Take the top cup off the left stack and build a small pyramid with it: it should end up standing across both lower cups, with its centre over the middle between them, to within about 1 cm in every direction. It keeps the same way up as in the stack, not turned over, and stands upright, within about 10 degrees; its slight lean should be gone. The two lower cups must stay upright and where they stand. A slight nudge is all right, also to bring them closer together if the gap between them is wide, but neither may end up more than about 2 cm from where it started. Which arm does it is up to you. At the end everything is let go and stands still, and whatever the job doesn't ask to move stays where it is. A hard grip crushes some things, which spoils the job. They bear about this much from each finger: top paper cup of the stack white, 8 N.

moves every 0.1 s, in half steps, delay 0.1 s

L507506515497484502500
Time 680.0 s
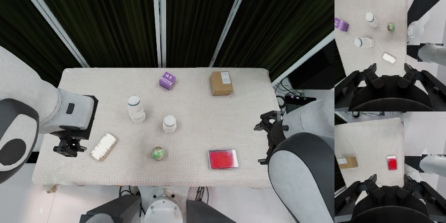C567 R567616272502600502492503400085e556533151 L441616279501600501494501400085e431533162

L513510530494470505500
L523518553492466506500
L528520562492466503500
L526522563492466503500
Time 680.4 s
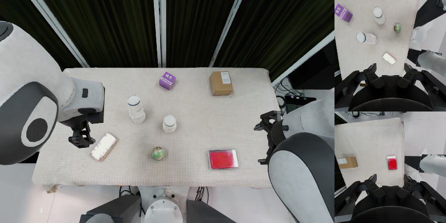C567 R567616272502600502492503400085e556533151 L445619287499600497516497401085e434529173

L525520562494466505500
L526520560494466505500
L528522559494466505500
L526524560491466505500
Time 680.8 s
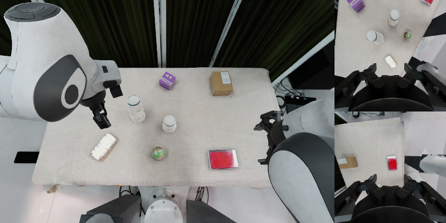C567 R567616272502600502492503400085e556533151 L449623298497600493538494408085e437525189

L526526563491466505500
L525526562492466506500
L524526557492466506500
L524526554492466506500
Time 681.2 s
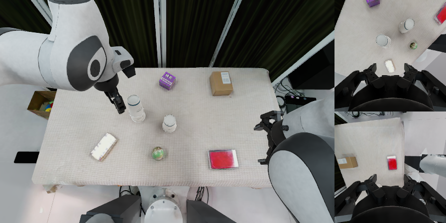C567 R567616272502600502492503400085e556533151 L455629310497599486561491421085e438525208

L524530557492466506500
L524534557494468505487
L525534549494470505487
L516520531495482504490
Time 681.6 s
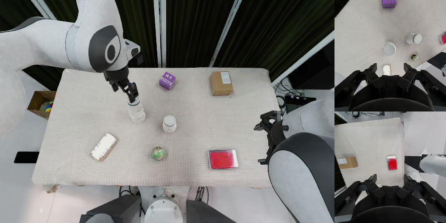C567 R567616272502600502492503400085e556533151 L461637323498598480581490442077e439530226

L511518521495484504500
L509520518497482502500
L510528520497484502500
L511524517497486502500
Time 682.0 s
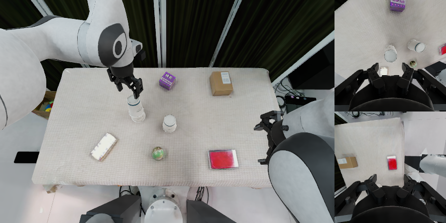C567 R567616272502600502492503400085e556533151 L463640328498597477587490452072e439533233

L509512511498492501500
L504508505497492500500
L503514500496488501500
L504518502496486501500
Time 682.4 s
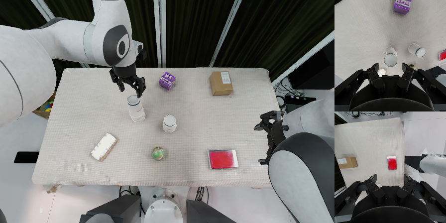C567 R567616272502600502492503400085e556533151 L464644330500597475592491461072e439535238

L505516504497488502500
L504512502498488501500
L503510500498490501500
L503508500
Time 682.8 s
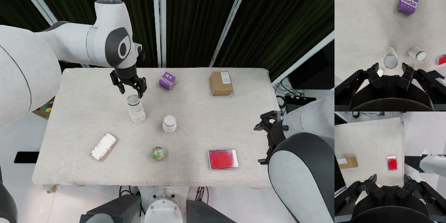C567 R567616272502600502492503400085e556533151 L465647330500596474595491470072e439536240

L503504500
hold
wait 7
L502514499
L502526496
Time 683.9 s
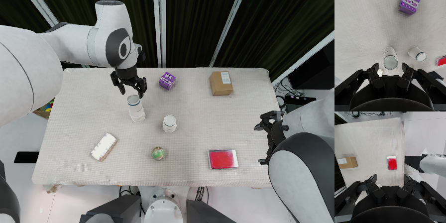C567 R567616272502600502492503400085e556533151 L465648330501596473595491471072e439537241

L502526496
L501518494
L499510496
L501514494
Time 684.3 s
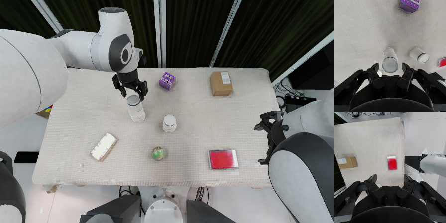C567 R567616272502600502492503400085e556533151 L465653329501596473595491471072e440538242

L499516496
L500514497
L499512498500500500484
L499512496500500500484
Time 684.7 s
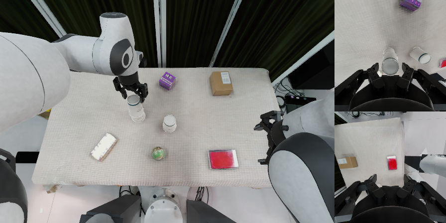C567 R567616272502600502492503400085e556533151 L465655328501596473595491471072e440538242

L500508497500500500487
hold
hold
hold
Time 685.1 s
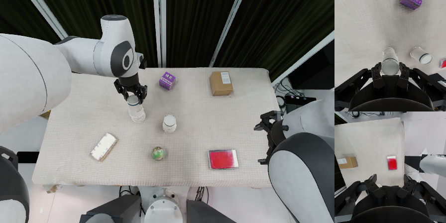C567 R567616272502600502492503400085e556533151 L465657328501596472595491471056e440538243

L499504498
L499510496
L499516496
L500516497
L500514497
L500516497
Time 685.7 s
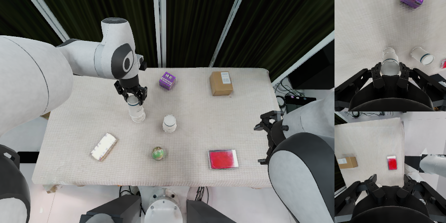C567 R567616272502600502492503400085e556533151 L465658327501596473595491471056e440538243

L499516496
L499516496
L500514497
L500512497
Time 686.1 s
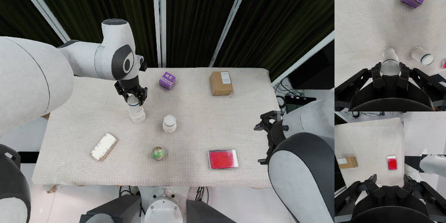C567 R567616272502600502492503400085e556533151 L465659327501596473595491471056e440538243

L499512498
L499510498
L499510498
L499510498
L499510498
L499502498
L500492500
L500490497506500501500
L499490496508500501500
L500496487520500503500
L498502484527500502500
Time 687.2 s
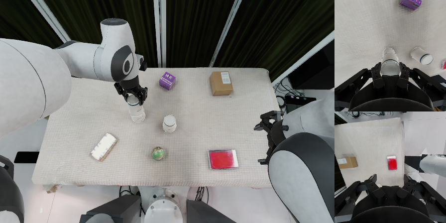C567 R567616272502600502492503400085e556533151 L466658327501597477595492471056e440536240

L500504480530500502500
L499504478527500502500
L509504488517500502500
L514502489
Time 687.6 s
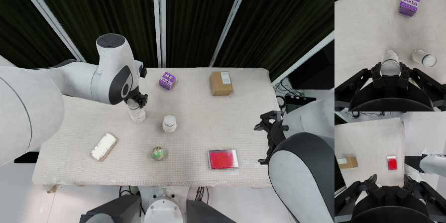C567 R567616272502600502492503400085e556533151 L466658324500600496595499470056e440532230

L515498496
L512498499
L512500496
L514502495
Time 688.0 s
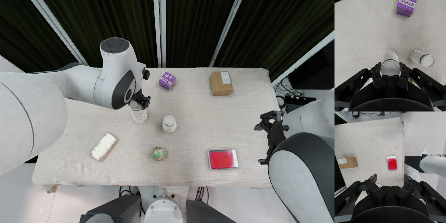C567 R567616272502600502492503400085e556533151 L469658323500600497595499470056e441531229

L512502496
L506502498
L506500498
L504500499
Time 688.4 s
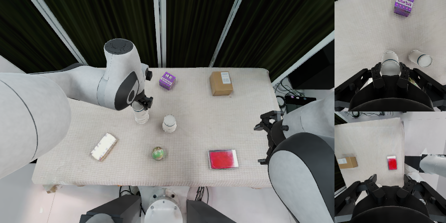C567 R567616272502600502492503400085e556533151 L471658322500600497595499470056e441531229

hold
hold
hold
hold
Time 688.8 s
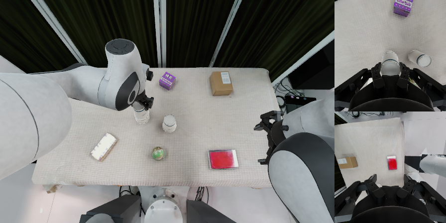C567 R567616272502600502492503400085e556533151 L472658322500600497595500470056e441531229

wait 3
L502500499
hold
L502498499
hold
L499474498
L497450500
L498442497
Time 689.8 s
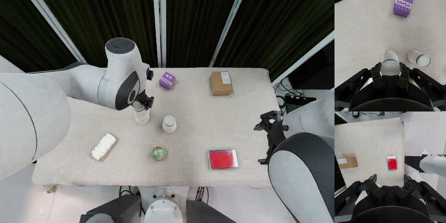C567 R567616272502600502492503400085e556533151 L472657322499600497595500470056e441531228

L500452497
L523478490
L543484484
L564492476
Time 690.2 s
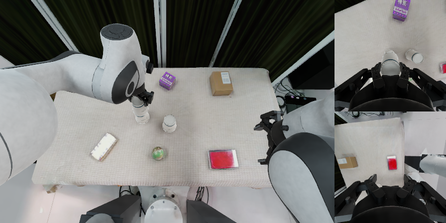C567 R567616272502600502492503400085e556533151 L474647321499600498595500470056e441529223

L568496473
L549500482
L549504482
L554506481
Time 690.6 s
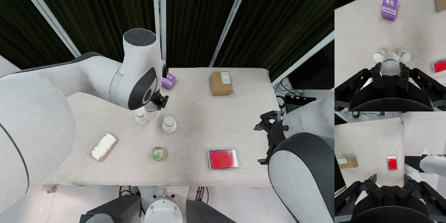C567 R567616272502600502492503400085e556533151 L486647317499600498595500470056e444529222

L557506482
L546506485
L531506491
L531508491
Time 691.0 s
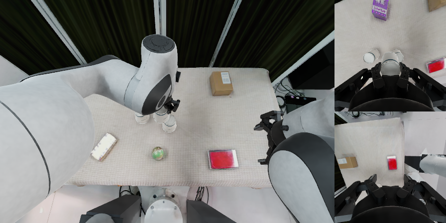C567 R567616272502600502492503400085e556533151 L497648313499600497595500470056e446529223

L528506491
L521504494
L515502496
L510502497
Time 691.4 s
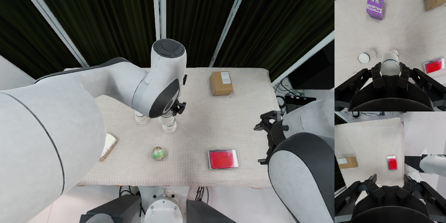C567 R567616272502600502492503400085e556533151 L502649312499600497595500470056e447530224

L512502496
L512504496
L515506496
L513504497
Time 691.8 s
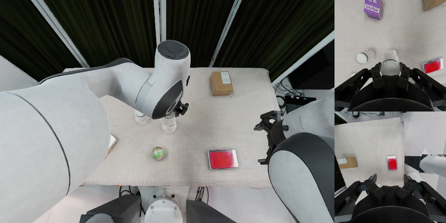C567 R567616272502600502492503400085e556533151 L504649311499600497595500470056e447530224

L506502498
hold
hold
hold
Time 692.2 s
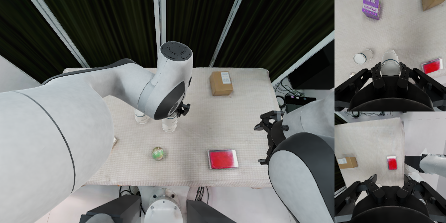C567 R567616272502600502492503400085e556533151 L505650311500600497595500470056e448530225

L500512497
L500522497
L502538499
L501540502
L501532502
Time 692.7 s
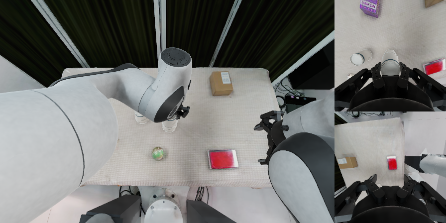C567 R567616272502600502492503400085e556533151 L505654310499600497595500470056e448531227

L491514505
L482504506
L480502507
L485502504
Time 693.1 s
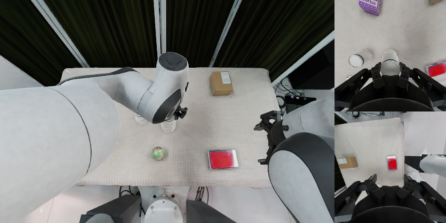C567 R567616272502600502492503400085e556533151 L503659311499600497595500470056e449532229

L487500503
L485498504
L485498504
L491498502
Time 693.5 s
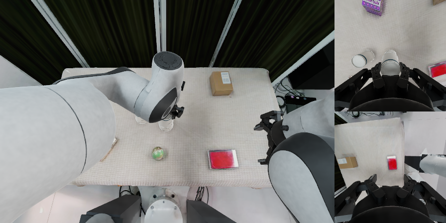C567 R567616272502600502492503400085e556533151 L501659312499600497595500470056e448532229

L493500500
L496498501
hold
hold
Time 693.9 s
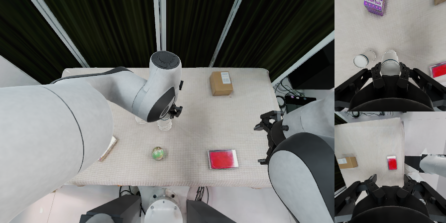C567 R567616272502600502492503400085e556533151 L499659313499600497595500470056e448532229

hold
hold
L499500498
hold
L497498500
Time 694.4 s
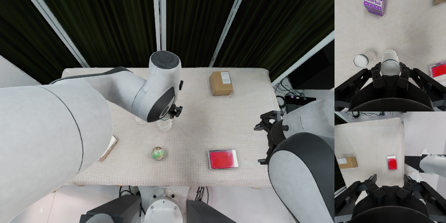C567 R567616272502600502492503400085e556533151 L499659312499600497595500470056e447532229

L498496501
L500472500
L502450499
L502440499
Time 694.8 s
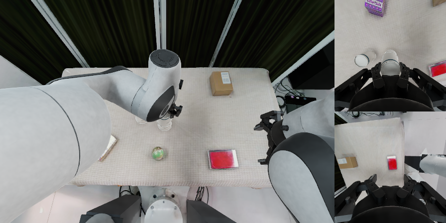C567 R567616272502600502492503400085e556533151 L499657313500600497595500470056e447531228

L499452498
L481478505
L464488512
L455500517
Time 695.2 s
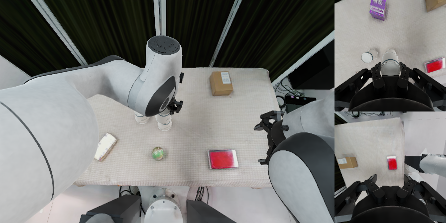C567 R567616272502600502492503400085e556533151 L497647313499600497595500470056e446529222

L463508511
L475512507
L480510507
L482508509
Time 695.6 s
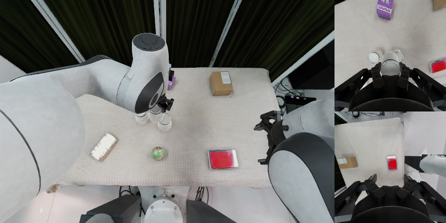C567 R567616272502600502492503400085e556533151 L490648315499600497595500470056e444529222

L485506507
L489508506
L491510505
L489512506
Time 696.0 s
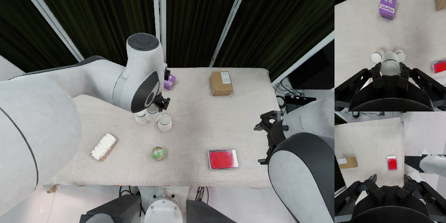C567 R567616272502600502492503400085e556533151 L487649316499600497595500470056e444529223

L488512507
L492506506
L497502502
hold
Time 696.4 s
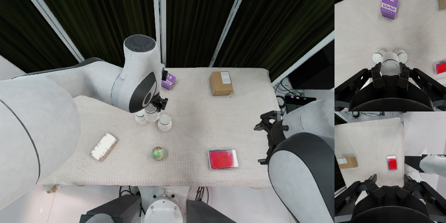C567 R567616272502600502492503400085e556533151 L485651317500600497595500470056e444529224

hold
L501504502
L501506502503500500500
L501506502
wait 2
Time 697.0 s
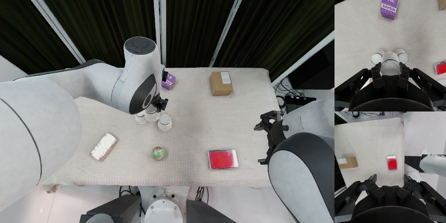C567 R567616272502600502492503400085e556533151 L486651317500600498595500470056e444529224

hold
L498500501
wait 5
L498498501
hold
hold
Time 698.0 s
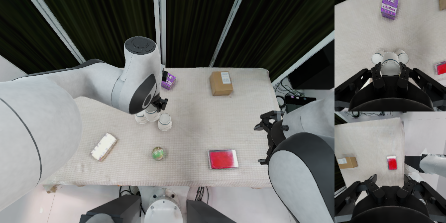C567 R567616272502600502492503400085e556533151 L485651317499600498595500470056e444529224

hold
hold
hold
L499500498
L500500497
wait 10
L502500499
L503502500
hold
hold
hold
hold
L500500500
L498500501
hold
hold
hold
hold
L500500500500500500529
L500500500500500500529
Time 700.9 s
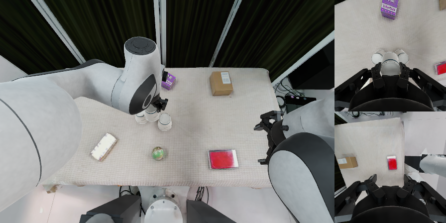C567 R567616272502600502492503400085e556533151 L485651317499600498595500470057e444529224

L500500500500500500526
L500500500500500500517
L500500500500500500508
hold
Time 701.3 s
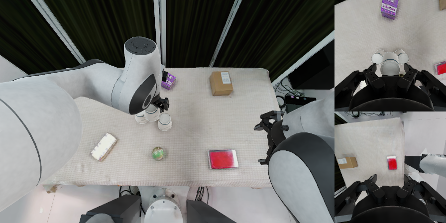C567 R567616272502600502492503400085e556533151 L485651317499600498595500470085e444529223

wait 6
L500492500
L500484500
L500452500
L500426497
L500406497
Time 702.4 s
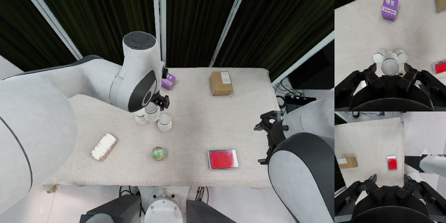C567 R567616272502600502492503400085e556533151 L486645317500600499595500470085e443528221

L499408496
L499450498
L499488498
L499512498
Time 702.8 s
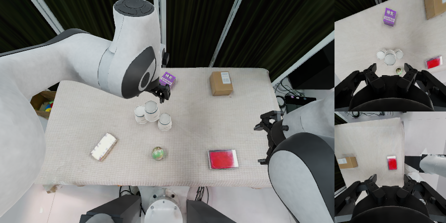C567 R567616272502600502492503400085e556533151 L485630317499600499595500470085e442526213

L500506500
hold
hold
hold
